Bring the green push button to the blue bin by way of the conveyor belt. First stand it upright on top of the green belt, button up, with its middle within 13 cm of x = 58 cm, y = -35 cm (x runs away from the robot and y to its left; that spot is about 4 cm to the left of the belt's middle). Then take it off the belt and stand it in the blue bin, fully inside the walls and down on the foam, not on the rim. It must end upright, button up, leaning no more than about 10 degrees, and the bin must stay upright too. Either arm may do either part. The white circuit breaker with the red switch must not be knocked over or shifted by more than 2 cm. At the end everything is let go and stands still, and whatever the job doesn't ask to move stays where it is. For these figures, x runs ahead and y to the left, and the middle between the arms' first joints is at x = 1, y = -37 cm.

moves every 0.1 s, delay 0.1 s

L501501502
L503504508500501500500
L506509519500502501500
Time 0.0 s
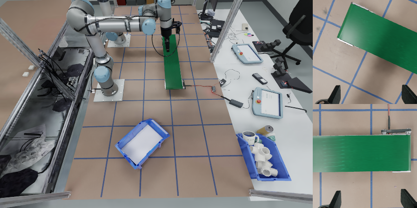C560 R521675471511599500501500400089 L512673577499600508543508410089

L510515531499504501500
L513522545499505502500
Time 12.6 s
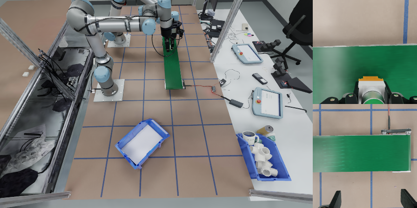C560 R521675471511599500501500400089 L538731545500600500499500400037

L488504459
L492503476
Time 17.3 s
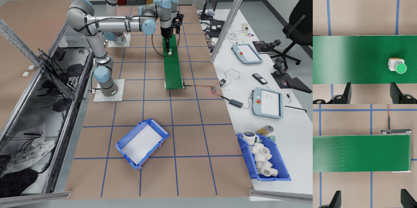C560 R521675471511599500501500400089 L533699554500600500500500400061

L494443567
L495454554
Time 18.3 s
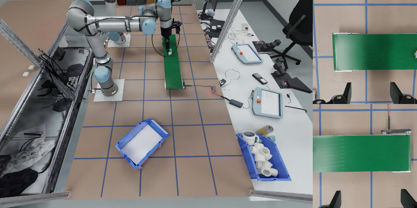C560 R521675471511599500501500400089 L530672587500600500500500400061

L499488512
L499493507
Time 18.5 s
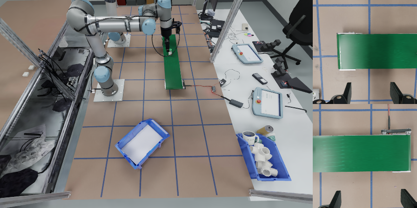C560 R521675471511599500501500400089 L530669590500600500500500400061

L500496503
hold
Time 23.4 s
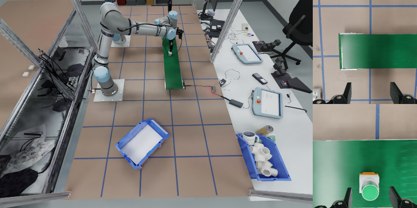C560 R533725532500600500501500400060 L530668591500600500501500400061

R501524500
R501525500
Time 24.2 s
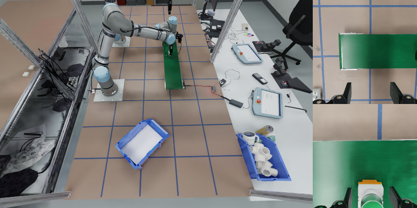C560 R533734532500600500501500400060 L530668591500600500501500400061

R500505501
R500504500500500501474
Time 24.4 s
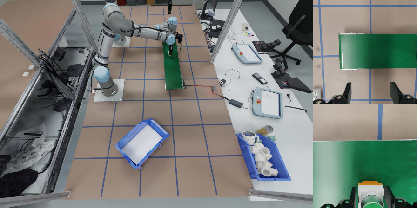C560 R534735532501600500501500400042 L530668591500600500501500400061

R500504500500500501484
R500504500500500501484
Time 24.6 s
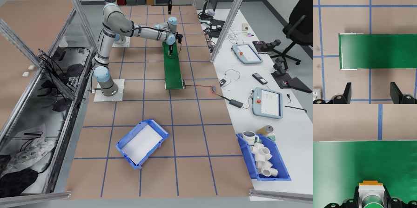C560 R534735532501600500501500400037 L530668591500600500501500400061

R499503500500500501484
R499503500
R499503500
R499503500
R499503500
R499493500
R499483500
R499464500
R500444501
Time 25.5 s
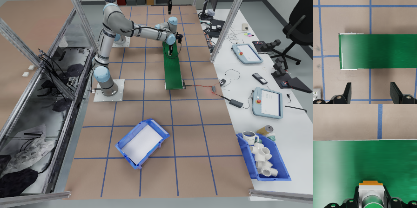C560 R533734532500600500501500400037 L530668591500600500501500400061

R501450501
R500462501
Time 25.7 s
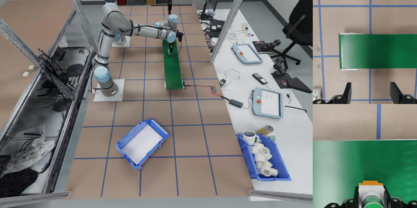C560 R533729532500600500501500400037 L530668591500600500501500400061

R500477501
R500487501
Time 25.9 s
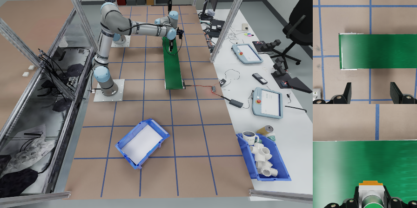C560 R533723532500600500501500400037 L530668591500600500501500400061

R500493501
R500495501
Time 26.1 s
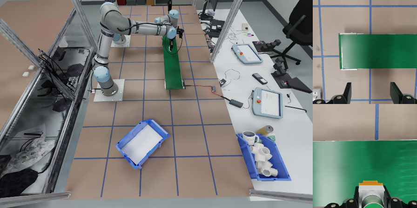C560 R533722532500600500501500400037 L530668591500600500501500400061

R500497501
hold
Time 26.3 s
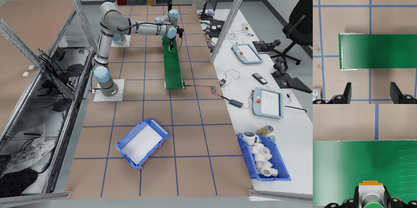C560 R533721532500600500501500400037 L530668591500600500501500400061

hold
hold
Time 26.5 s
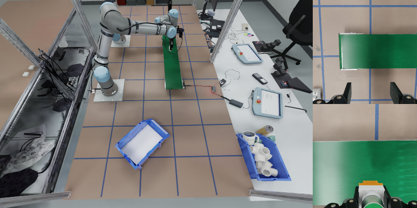C560 R533721532500600500501500400037 L530668591500600500501500400061

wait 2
R503501496
R510500482500502500490
R521499461500504500490
R534497434500506500490
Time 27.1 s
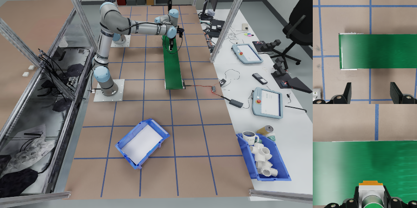C560 R534721531500600500501500400037 L530668591500600500501500400061

R545496405500509500490
R552494375500511500490
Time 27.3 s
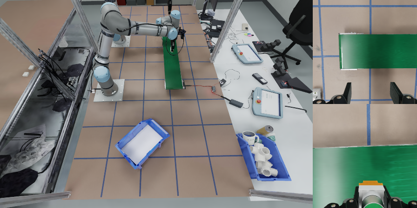C560 R538720524500600500498500400037 L530668591500600500501500400061

R542495395500509500490
R542494374500510500490
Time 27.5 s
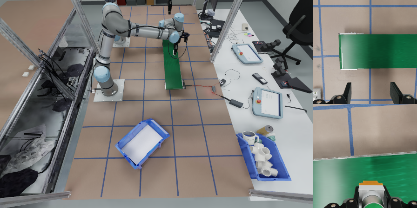C560 R544720511500600500494500400037 L530668591500600500501500400061

R539493352500512500490
R529495378500510500490
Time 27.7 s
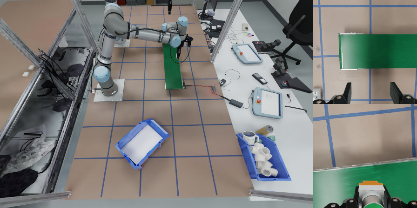C560 R549719497500600500490500400037 L530668591500600500501500400061

R525494351500512500490
R515496388500509500490
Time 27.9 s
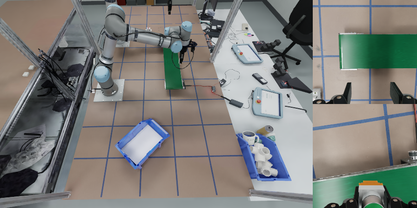C560 R554718480500600500485500401037 L530668591500600500501500400061

R510494358500511500490
R505495391500509500490
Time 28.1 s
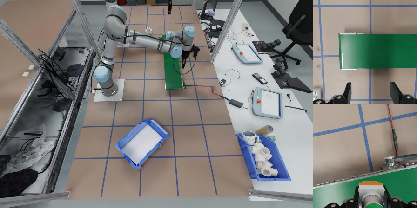C560 R556717465500600500481500402037 L530668591500600500501500400061

R497494357500512500490
R494496389500509501490
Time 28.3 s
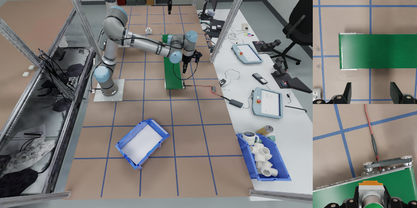C560 R557717450500600500477500403037 L530668591500600500501500400061

R482494356500512501490
R483496389500509501490
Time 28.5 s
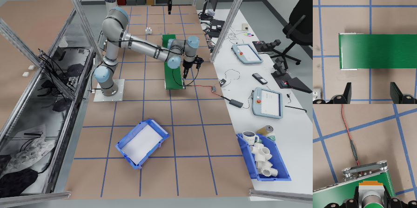C560 R556716434500600500473500404037 L530668591500600500501500400061

R468494357500512500490
R473496390500509500490
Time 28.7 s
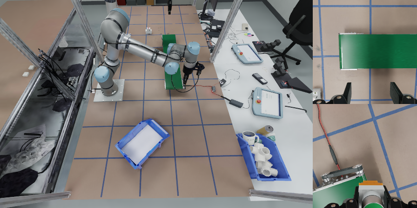C560 R554715419500600500469500405037 L530668591500600500501500400061

R455494362500512500490
R463496394500509500490
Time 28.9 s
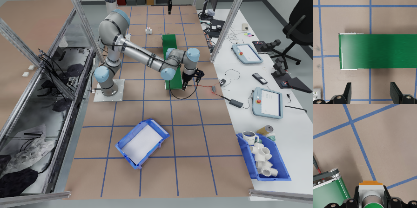C560 R551715404500600500464500407037 L530668591500600500501500400061

R444494369500512500490
R454496400500509500490
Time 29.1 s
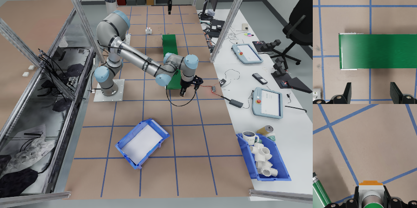C560 R546714389500600500460500408037 L530668591500600500501500400061

R434495379500512500490
R447496408500509500490
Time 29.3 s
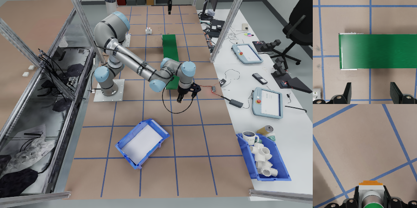C560 R540713375500600500456500410037 L530668591500600500501500400061

R426495390500512500490
R442497418500509500490
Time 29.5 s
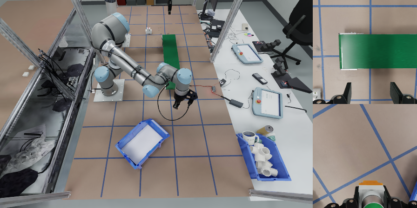C560 R533713363500600500453500412037 L530668591500600500501500400061

R422496403500511500490
R406495396500512500490
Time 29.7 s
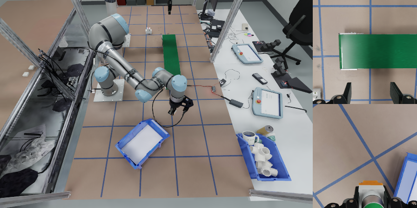C560 R525712351500600500449500414037 L530668591500600500501500400061

R421496416500510500490
R409495415500511500490
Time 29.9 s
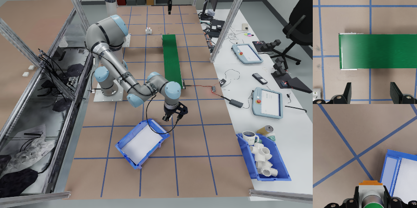C560 R515711340500600500445500417037 L530668591500600500501500400061

R405496420500511501490
R400496424500511501490
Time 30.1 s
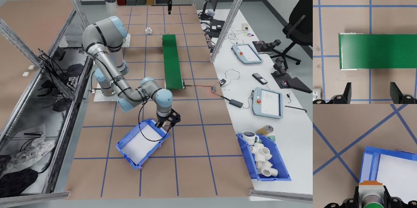C560 R505711329500600500441500419037 L530668591500600500501500400061

R403496433500510501490
R416497446500509500490
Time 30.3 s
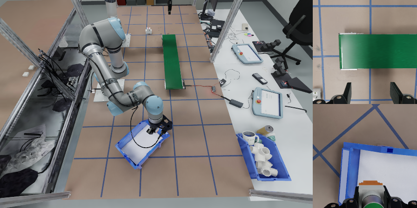C560 R494710320500600500438500422037 L530668591500600500501500400061

R436498462500506500490
R458499476500504500490
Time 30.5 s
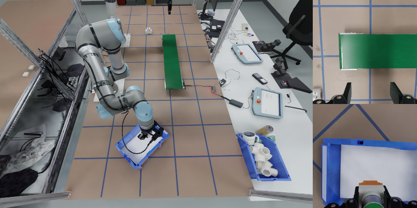C560 R483710313500600500435500424037 L530668591500600500501500400061

R475500487
R487500493
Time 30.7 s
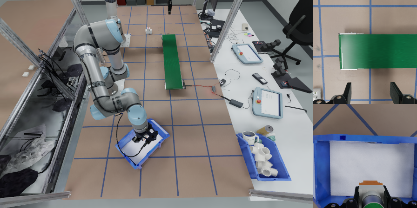C560 R477709309500600500433500426037 L530668591500600500501500400061

R493500497
R496500498
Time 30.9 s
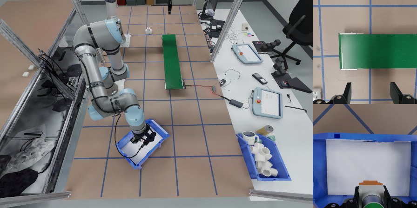C560 R475709308500600500433500426037 L530668591500600500501500400061

R497501499
R498501499
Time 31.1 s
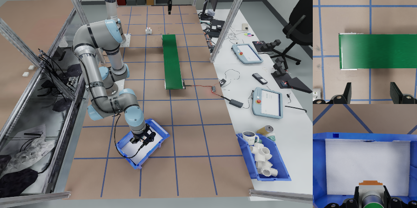C560 R475709308500600500433500426037 L530668591500600500501500400061

hold
hold
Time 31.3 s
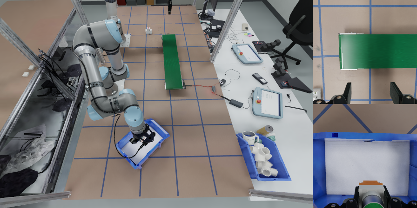C560 R475709308500600500433500426037 L530668591500600500501500400061

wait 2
R501510499
R500536497500501500490
R499568496500502500490
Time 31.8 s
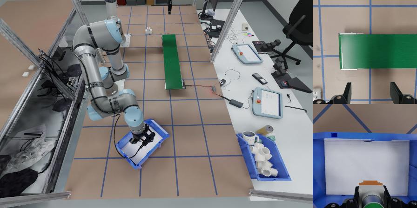C560 R474710308500600500433500426037 L530668591500600500501500400061

R497596498501503500490
R495606501501504500490
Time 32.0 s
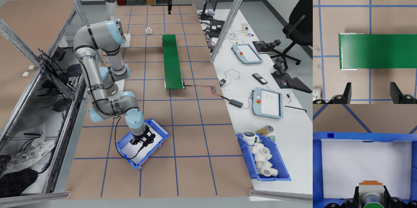C560 R474717307500600499432500427037 L530668591500600500501500400061

R494594504501503500490
R495567505
